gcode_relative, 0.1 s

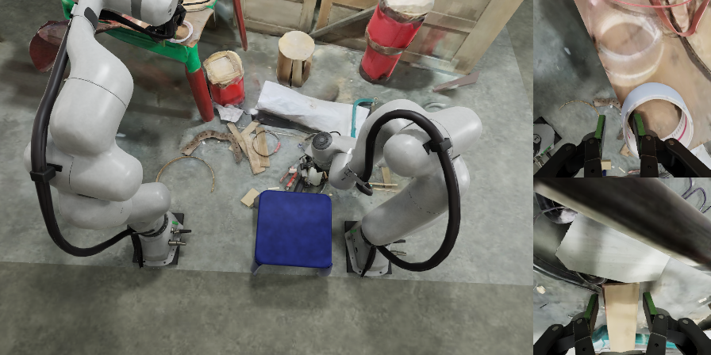R 273 -279 15, 4 -29 -96, 98 18 -1, 60. L 498 328 518, 17 25 -95, 78 -63 -3, 39. Camera -232 3 1274, 35 0 -94, 4 -100 2

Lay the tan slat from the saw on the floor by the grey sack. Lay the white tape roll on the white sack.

T1 G91 G1 X0.0 Y0.0 Z0.0 A-0.1 B-0.1 C-0.1 S60.5
